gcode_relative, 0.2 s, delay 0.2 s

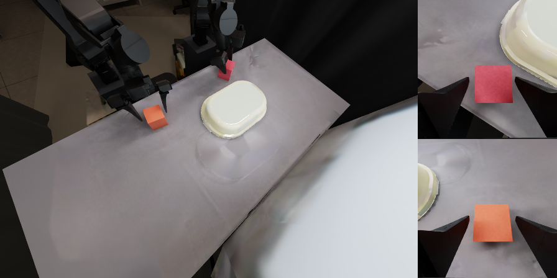R 307 -194 57, 60 -11 -79, -19 -98 -1, 85. L 266 207 55, 39 24 -89, 52 -85 -1, 85. Camera 584 -209 441, -20 29 -94, 62 78 11

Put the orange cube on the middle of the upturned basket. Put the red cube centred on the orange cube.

T1 G91 G1 X0.4 Y0.1 Z-3.6 A0.0 B0.0 C0.0 S86.0
T2 G91 G1 X0.0 Y0.3 Z-3.2 A0.0 B0.0 C0.0 S85.8
